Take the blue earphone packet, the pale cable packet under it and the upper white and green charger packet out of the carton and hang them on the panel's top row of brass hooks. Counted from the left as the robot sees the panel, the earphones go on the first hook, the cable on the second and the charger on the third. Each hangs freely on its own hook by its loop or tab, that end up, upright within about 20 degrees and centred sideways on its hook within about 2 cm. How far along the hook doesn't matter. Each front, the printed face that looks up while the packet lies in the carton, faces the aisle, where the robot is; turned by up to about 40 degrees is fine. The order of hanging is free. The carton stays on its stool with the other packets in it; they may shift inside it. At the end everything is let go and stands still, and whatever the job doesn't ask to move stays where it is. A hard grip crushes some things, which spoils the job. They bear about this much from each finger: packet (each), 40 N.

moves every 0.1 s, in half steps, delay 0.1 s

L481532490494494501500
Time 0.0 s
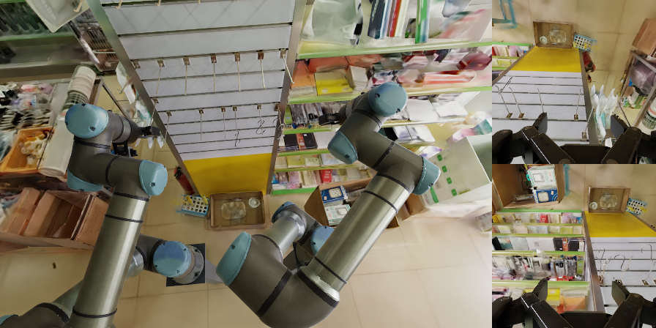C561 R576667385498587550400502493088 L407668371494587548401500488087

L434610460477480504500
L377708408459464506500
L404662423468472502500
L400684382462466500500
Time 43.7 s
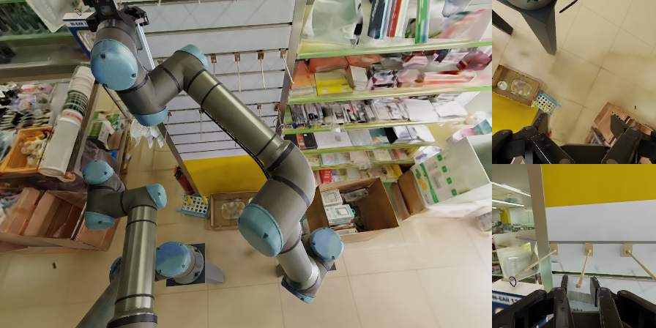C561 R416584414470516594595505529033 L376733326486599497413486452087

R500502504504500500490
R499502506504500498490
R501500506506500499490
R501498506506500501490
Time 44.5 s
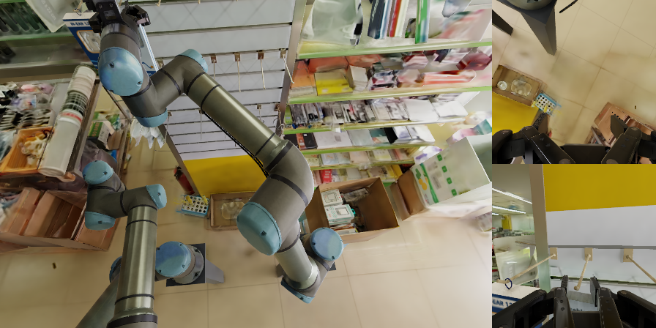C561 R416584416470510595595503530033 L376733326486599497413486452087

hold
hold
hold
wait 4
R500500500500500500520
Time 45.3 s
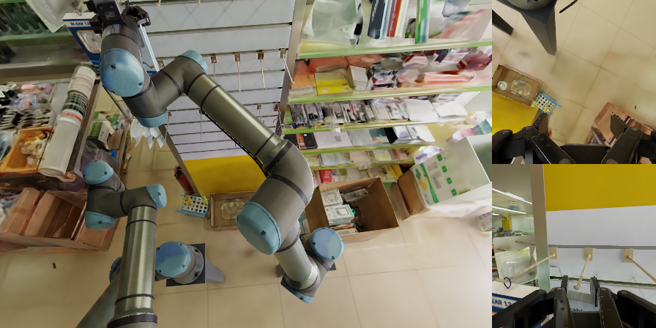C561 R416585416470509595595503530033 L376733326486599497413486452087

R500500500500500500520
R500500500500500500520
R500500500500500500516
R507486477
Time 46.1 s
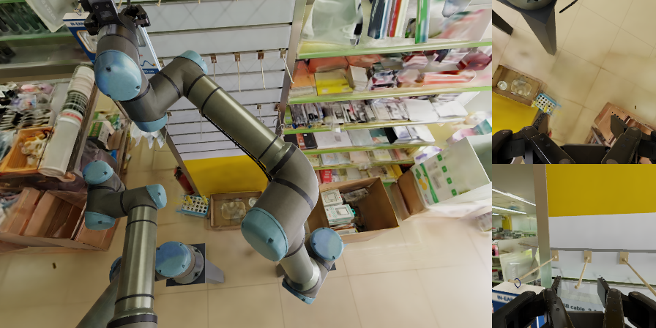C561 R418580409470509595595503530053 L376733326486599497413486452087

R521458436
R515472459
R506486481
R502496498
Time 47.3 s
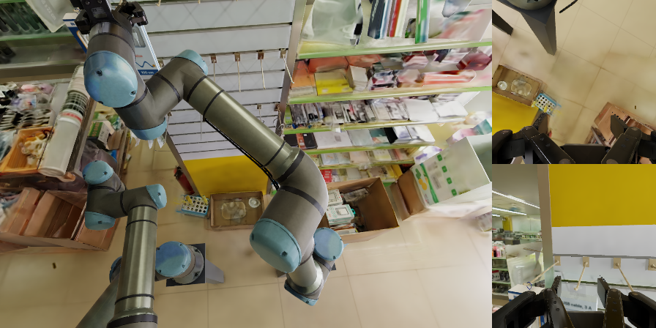C561 R421574399470509595595503530053 L376733326486599497413486452087

R510516497496502498500
R523532494492504497500
R539548490489506495500
R552566486485506492500
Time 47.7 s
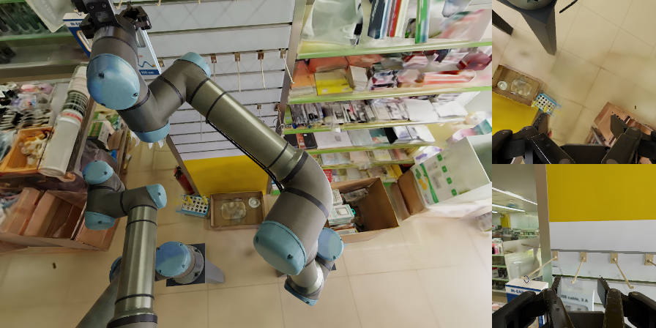C561 R424578399472512595596502528053 L376733326486599497413486452087

R566580481481508490500
R579596475479510488500
R592612468477512487500
R603628459477512487500
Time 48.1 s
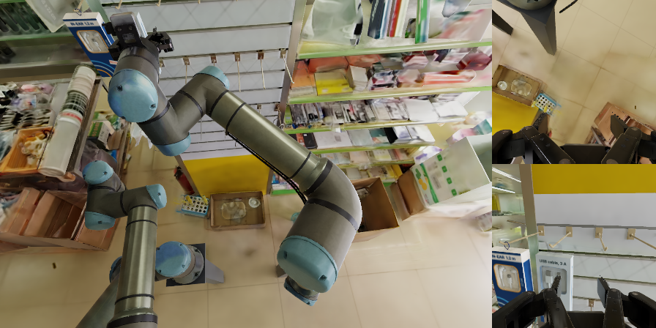C561 R436593395478525594597499523053 L376733326486599497413486452087

R614640452475514487500
R621650445475514485500
R627656440476516483500
R632660436478516483500
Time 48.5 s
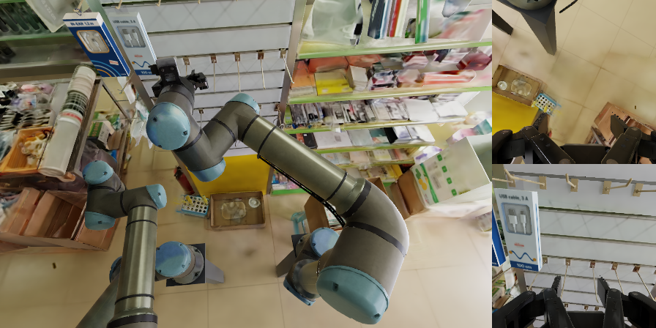C561 R457620386489542590599493515053 L376733326486599497413486452087

R632662434479516486500
R628658434481516486500
R620650433483514486500
R610636438483514486500
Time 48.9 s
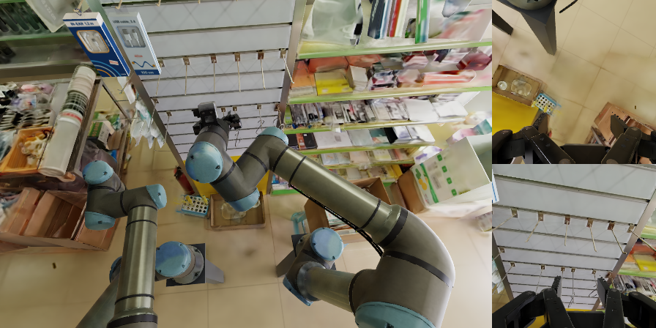C561 R478646375501552585599486508053 L376733326486599497413486452087

R597622444487512489500
R580600455489510491500
R560576464493506493500
R536546480494504495500
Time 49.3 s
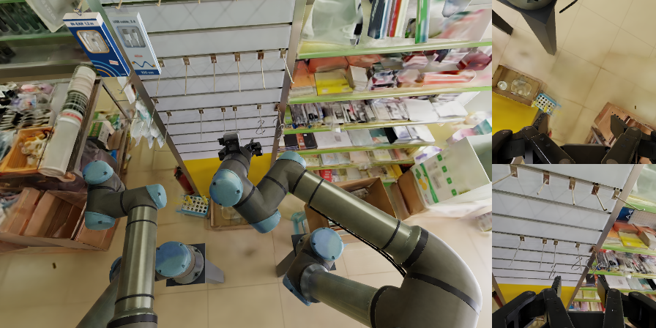C561 R498671363512560579598478501053 L376733326486599497413486452087

R515522492
R504506498
hold
hold
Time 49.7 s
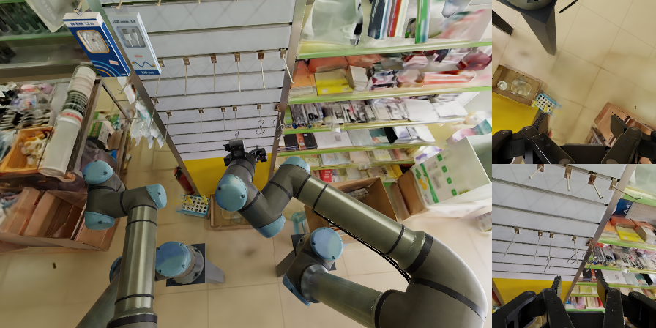C561 R501675362514561578597477500053 L376733326486599497413486452087

hold
R502506504500502500500
R506518519498506500500
R516538538494512499500
R528560557490520499500
R542580573488526501500
R559598587486532502500
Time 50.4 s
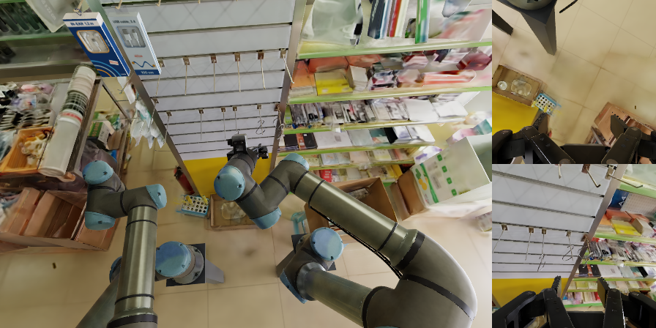C561 R505682369521564574597476492053 L376733326486599497413486452087

R578616597484538502500
R600630600481542504500
R622644596479548504500
R643654586479552508500
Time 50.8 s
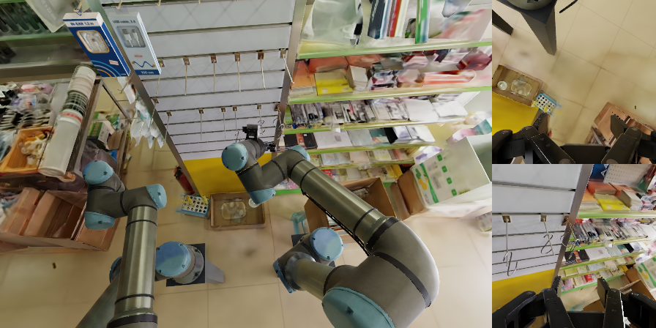C561 R520704387537572559593476471053 L376733326486599497413486452087

R663664573479556510500
R680670550478558514500
R690674525478560514500
R695674500478562516500
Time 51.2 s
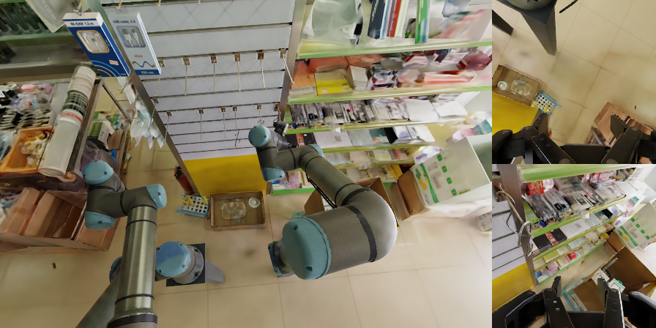C561 R551734399549581533579476443053 L376733326486599497413486452087

R694670473480564518500
R685664446481564522500
R670658422485564523500
R650648404487564523500
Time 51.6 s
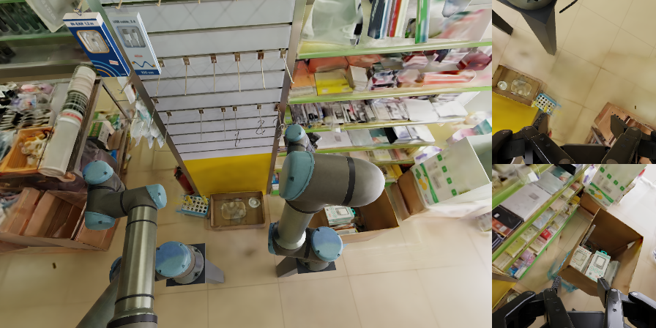C561 R586765393545589502553475419053 L376733326486599497413486452087

R629638392489564523500
R605624385489562523500
R583612385491558523500
R563598388494554521500
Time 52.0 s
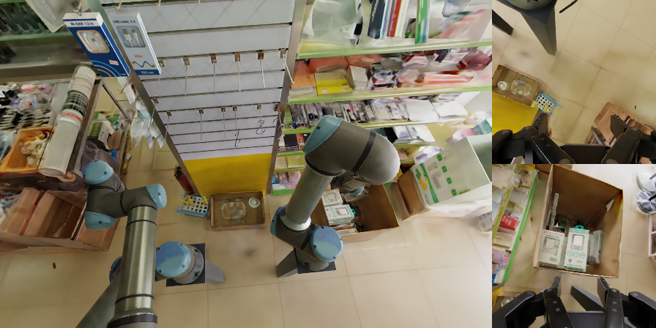C561 R609790373528594480521474406053 L376733326486599497413486452087

R544586396498548518500
R528572409498544516500
R517558423498538514500
R509544439499530512500
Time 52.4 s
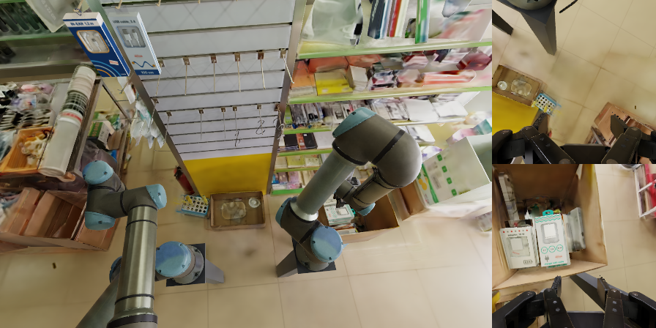C561 R618805355510596472494473404053 L376733326486599497413486452087

R503530456501522508500
R501518474501514506500
R499508490502506502500
R500504498
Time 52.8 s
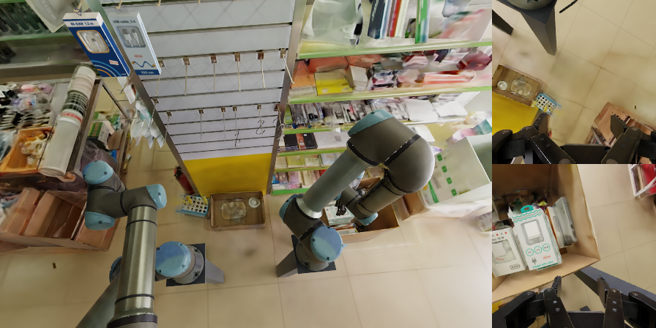C561 R618810347501596472483472405053 L376733326486599497413486452087

hold
hold
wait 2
R511508509500498502500
R543532527504494502500
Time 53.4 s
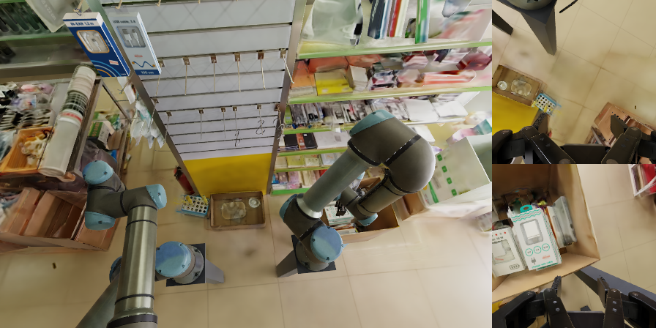C561 R619811347501596472483473405053 L376733326486599497413486452087

R585568550509486507500
R624606564513482508500
R644634566515476508500
R649654557517476506500
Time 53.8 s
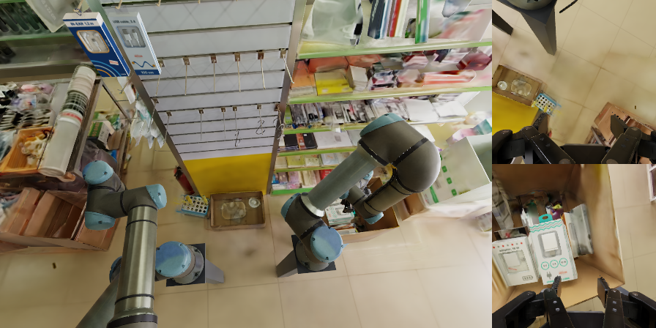C561 R635825356500597478492478403053 L376733326486599497413486452087

R638662544517474506500
R618654527516476504500
R589628516512480503500
R554584506508488501500
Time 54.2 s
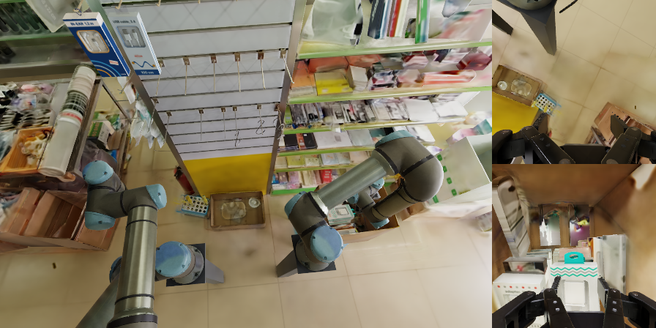C561 R660853364499599488509488401053 L376733326486599497413486452087

R522538502504496500500
R504510498
hold
hold
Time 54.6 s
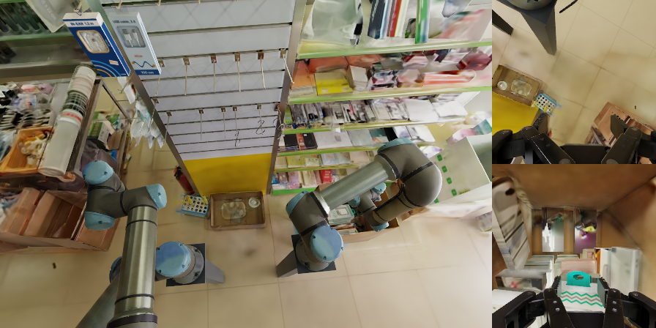C561 R664861365499600491512491401053 L376733326486599497413486452087

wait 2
R500508500
R500516498
R500516498
R500516498
R500516500
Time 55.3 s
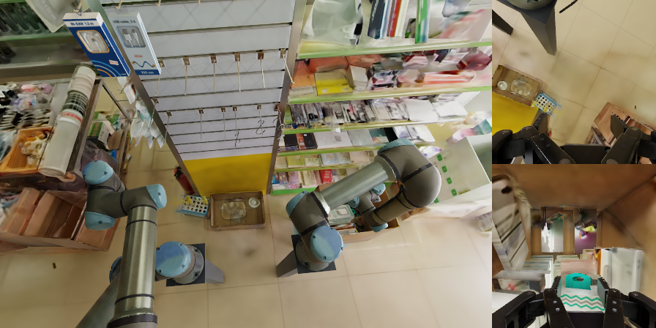C561 R665863364499600491512491401053 L376733326486599497413486452087

R500516500
R500516498
R500518498
R500516498
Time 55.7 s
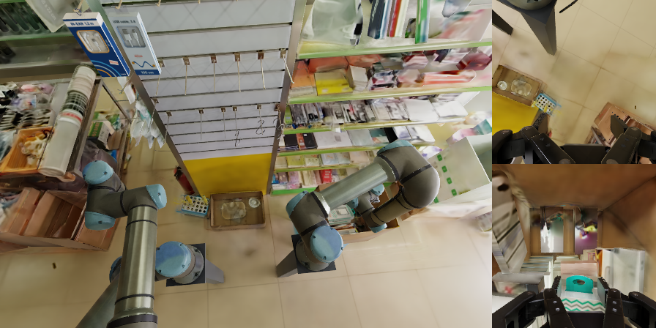C561 R665866364499600491512491401053 L376733326486599497413486452087

R500514500
R500514498
R500516498
R500510498
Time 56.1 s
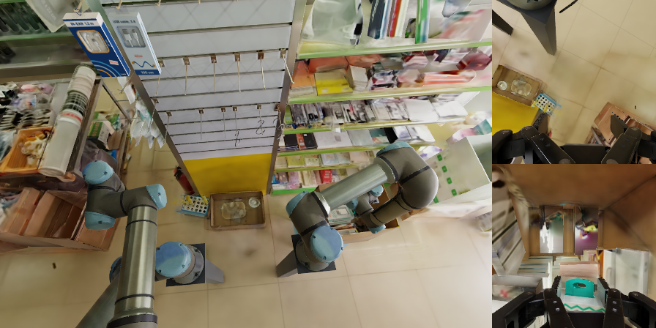C561 R665869364499600491512491401053 L376733326486599497413486452087

R500504500500500500460
R500500500500500500460
R500500500500500500460
R500500500500500500461
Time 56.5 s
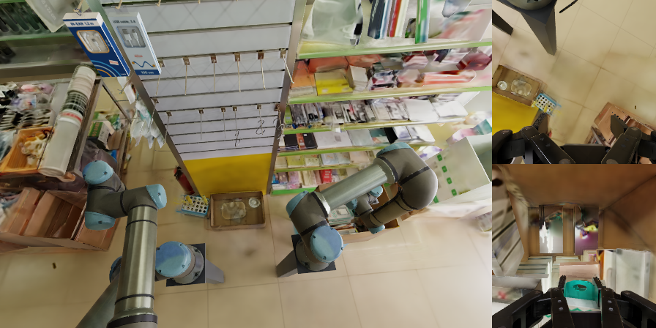C561 R665870364499600491512491401039 L376733326486599497413486452087

R500500500500500500461
R500500500500500500461
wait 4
R504492498
R506486497500498500490
R511480495
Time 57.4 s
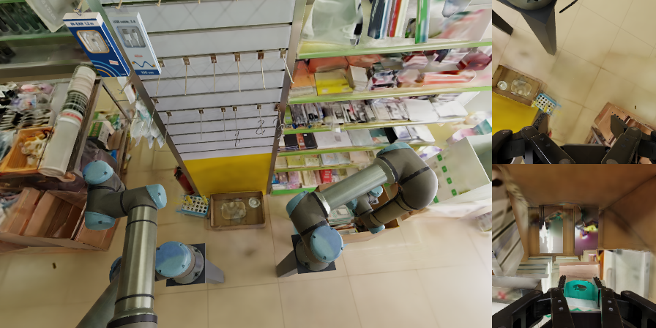C561 R665870364499600491512491401039 L376733326486599497413486452087

R511480495
R513478495500498500490
R512478497
R508486499
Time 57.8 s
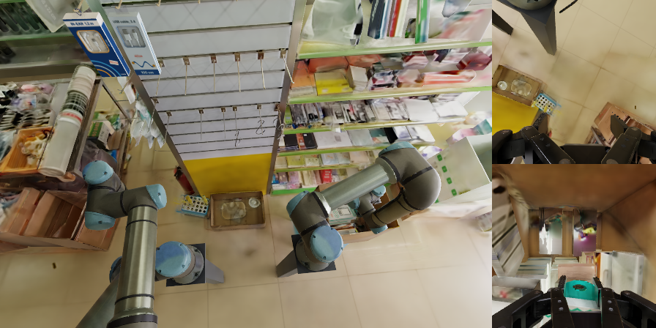C561 R667866363499600491513491401039 L376733326486599497413486452087

R502494498
hold
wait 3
R511462495500496500490
R521428490500494500490
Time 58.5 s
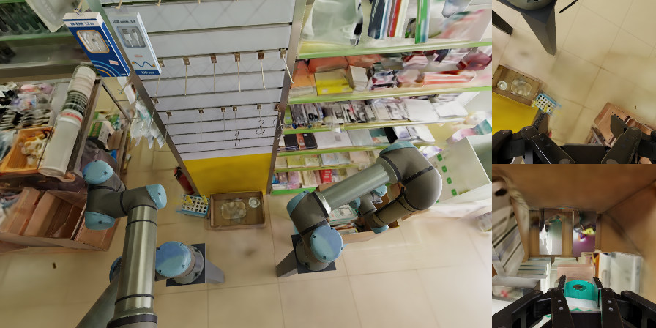C561 R667865363499600491514491401039 L376733326486599497413486452087

R521390490500494500490
R513382495
R502372500
R498372502500498500490
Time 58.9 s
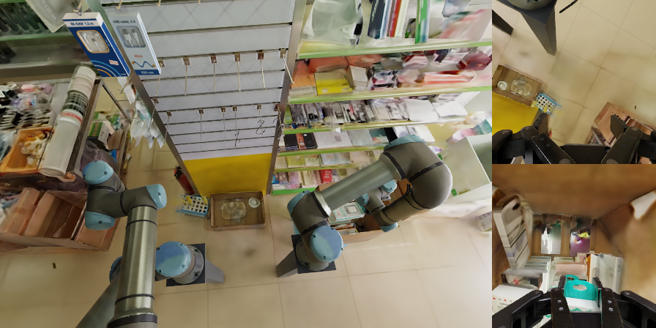C561 R670845361500600491517491402039 L376733326486599497413486452087

R481376510502496498490
R468382517504496496490
R447392528509498495490
R436396535511500493490
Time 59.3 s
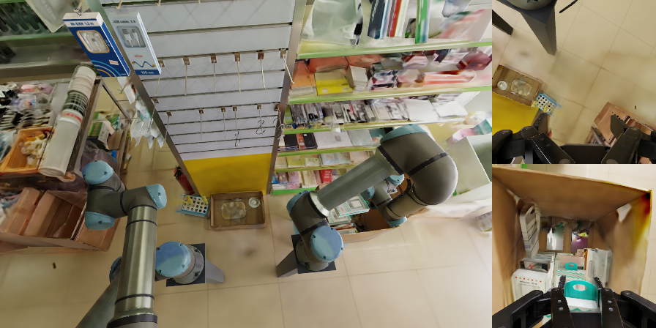C561 R666823363501600493518492402039 L376733326486599497413486452087

R423400542511500493490
R423400542511500491490
R421402541511498491490
R419402541511498491490
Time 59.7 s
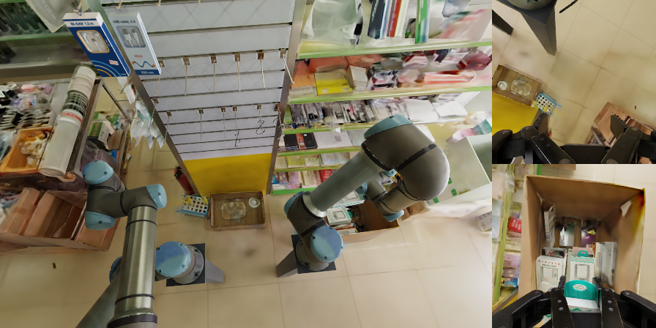C561 R653804370506600499518498402039 L376733326486599497413486452087

R419402543511498493490
R419402541513500493490
R419404541513500493490
R419404541511500491490
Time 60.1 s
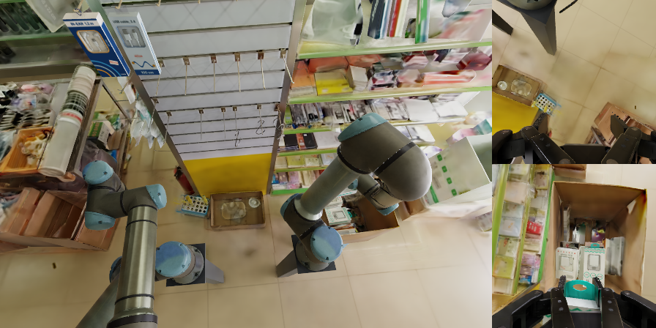C561 R640788376510599506519504402039 L376733326486599497413486452087

R419402539511498491490
R419402537511498491490
R418402533513496493490
R416404533513494493490
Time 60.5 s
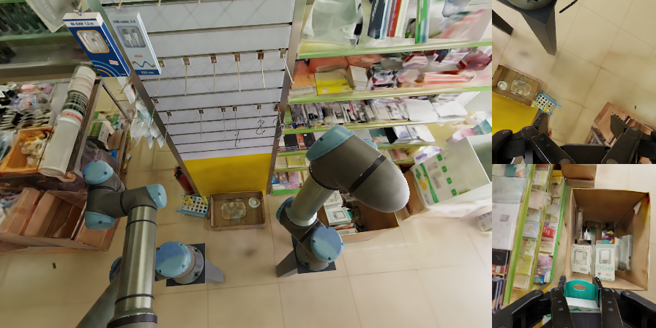C561 R623768385516598514520511403039 L376733326486599497413486452087

R416402527513492491490
R415404527513492491490
R415404521513492491490
R415404519513490491490
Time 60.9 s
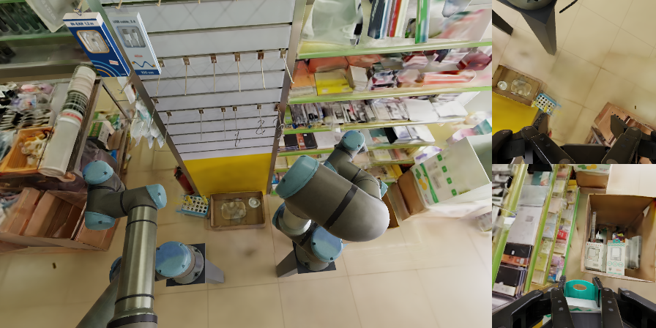C561 R610752389520595522525517405039 L376733326486599497413486452087

R416400517513488489490
R416400517513486489490
R414400513515484490490
R414400511515484492490
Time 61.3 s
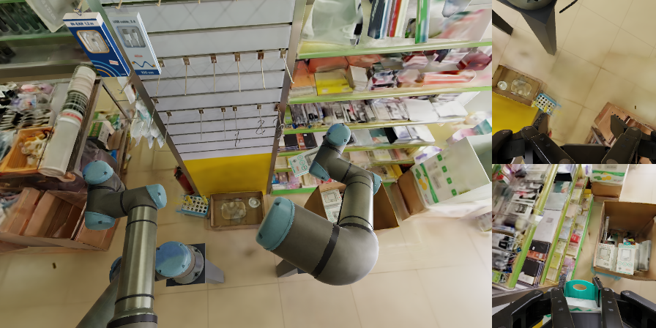C561 R592732392524591533534524409039 L376733326486599497413486452087

R413400504515482490490
R413400502515482490490
R412400498515480488490
R412400498515478490490
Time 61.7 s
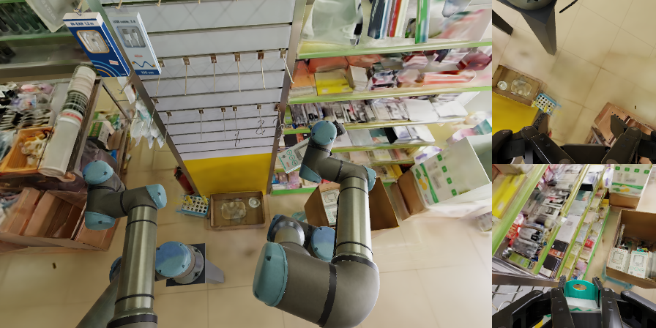C561 R576714393526586545546530416039 L376733326486599497413486452087

R410400496515476488490
R410400494515476490490
R410400494515478488490
R410400494515478490490
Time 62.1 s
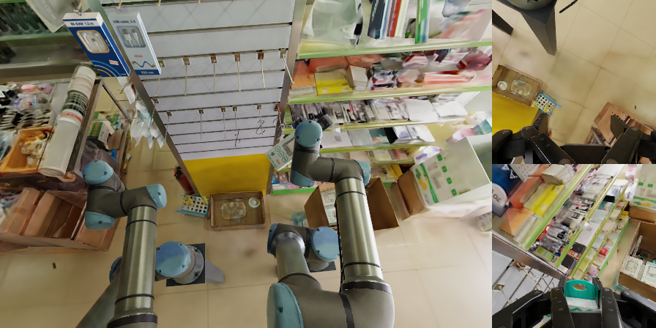C561 R559696392524579556560533427039 L376733326486599497413486452087

R408402494515476488490
R408402494515476488490
R410402496515476488490
R410404498515478490490
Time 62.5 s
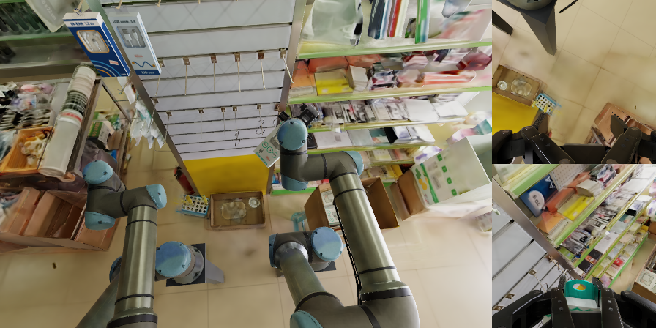C561 R543678391521571567573535441039 L376733326486599497413486452087

R407404500515476490490
R405404501515476488490
R407404504515476488490
R407406506515478488490
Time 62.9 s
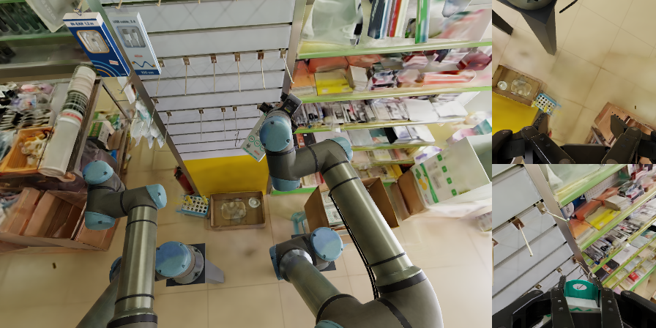C561 R526660391515563577583534456039 L376733326486599497413486452087

R405406507515478490490
R402406509515476490490
R404406509515476490490
R404408511515476488490
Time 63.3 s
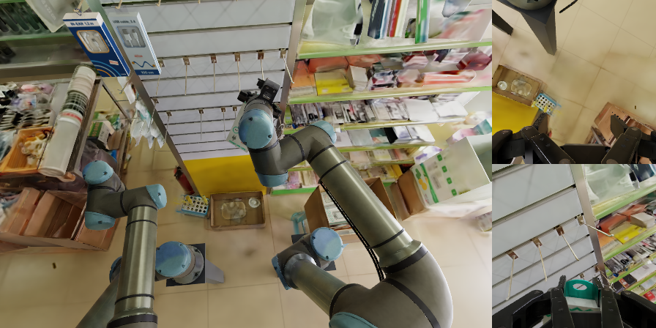C561 R508643393507554584591531472039 L376733326486599497413486452087

R404408513515478488490
R402410515515478488490
R401410517515478490490
R399410519513478489490
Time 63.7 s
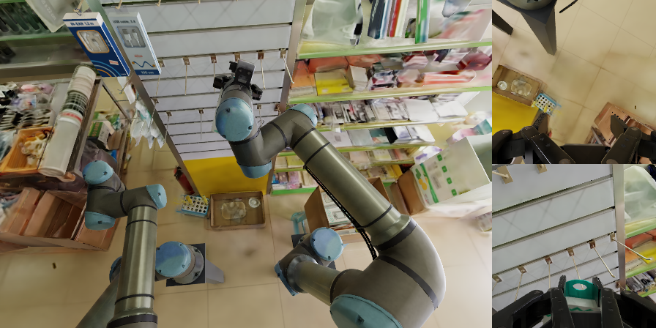C561 R491626395498545589596526489039 L376733326486599497413486452087

R401410519513478489490
R399412521515478488490
R401414521515476488490
R399412521515476490490
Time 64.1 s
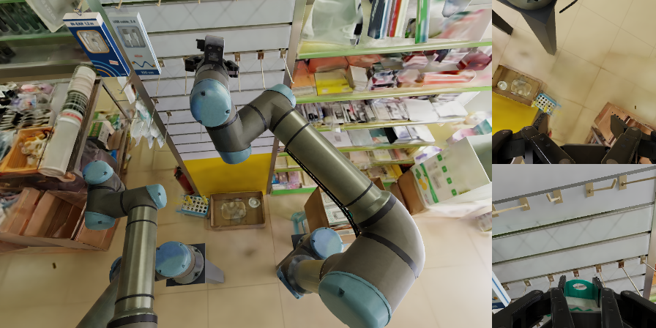C561 R475611398490538592598520503039 L376733326486599497413486452087

R399412519513476489490
R397412519515478490490
R399414519515478488490
R399414521515478488490
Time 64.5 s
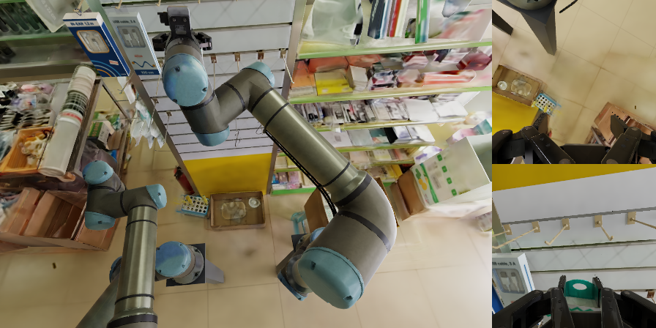C561 R456595402478530593597512519039 L376733326486599497413486452087

R436446513509486493490
R471480505502494496490
R498504498
hold
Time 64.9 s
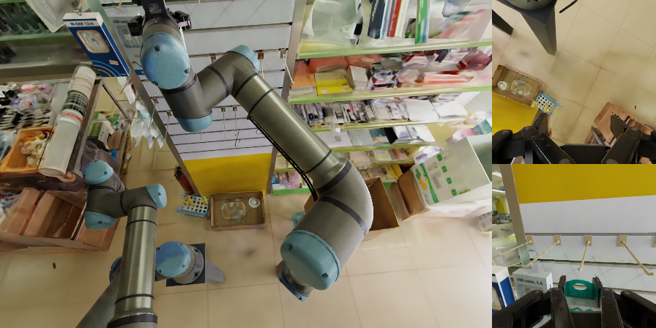C561 R444584405471526592596505528039 L376733326486599497413486452087

hold
hold
R497494506
R497488512
R496488516
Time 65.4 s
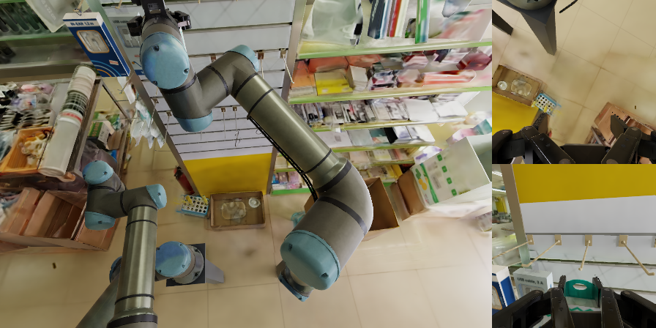C561 R444583405471526592596505529039 L376733326486599497413486452087

R496490518498500500490
R494490517
R494490517
R496496518498500500490
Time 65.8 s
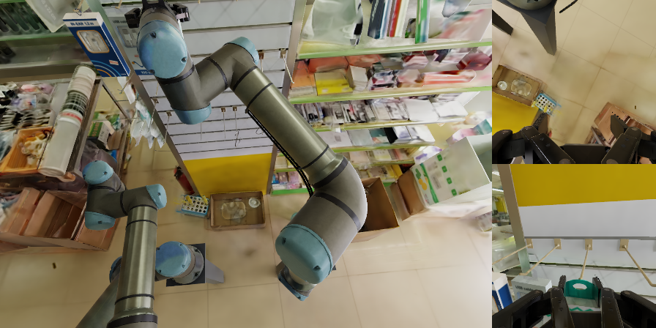C561 R443581408471526592596505529039 L376733326486599497413486452087

R496500518
R496504518
R496506516
R498508516
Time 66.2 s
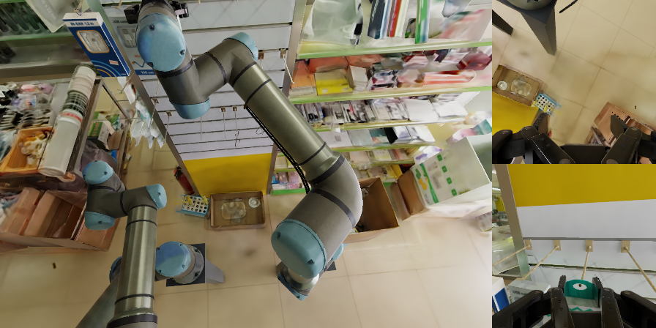C561 R443581411471527592596506529039 L376733326486599497413486452087

R498508514
R498508514504500500490
R496510514
R497508510
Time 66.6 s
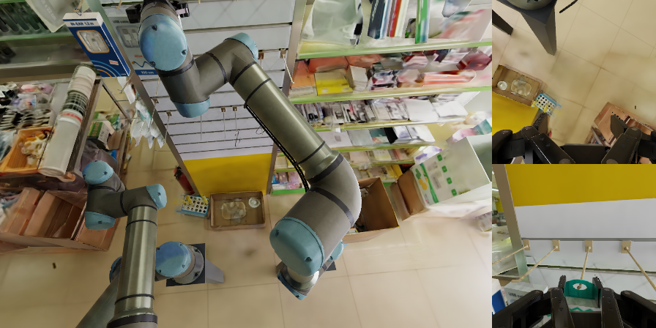C561 R442581413471526592596506529039 L376733326486599497413486452087

R497508508502500500490
R499508508504500500490
R499508510
R499504508504500498490
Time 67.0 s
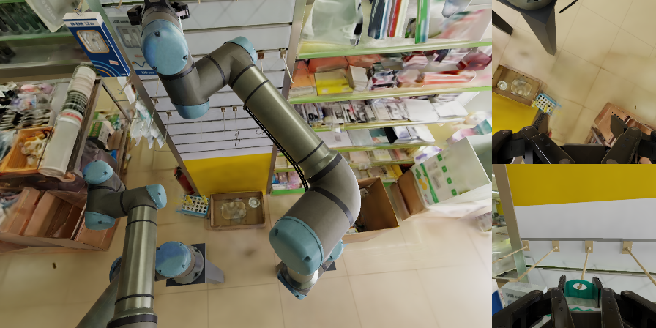C561 R442582414471524593596505529039 L376733326486599497413486452087

R499502508506500499490
R499504510506500501490
R499506510504500500490
R499506508504500500490
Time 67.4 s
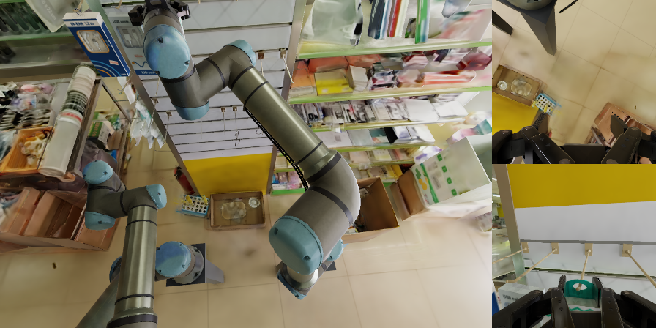C561 R442583415471520593596504529039 L376733326486599497413486452087

R497506508506500499490
R497504508506500501490
R499504508506500501490
R499504508
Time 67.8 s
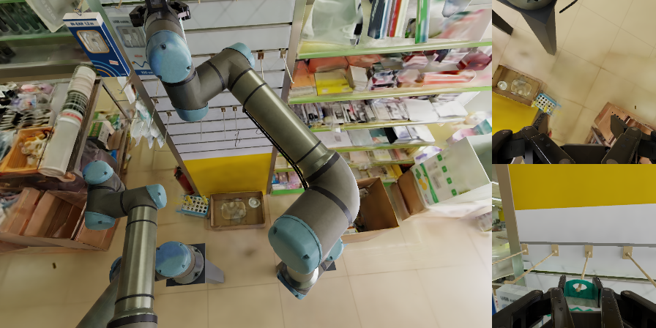C561 R442583416471517594596504529039 L376733326486599497413486452087

R499504508506500499490
R497502508
R499502508506500501490
R499504510506500501490
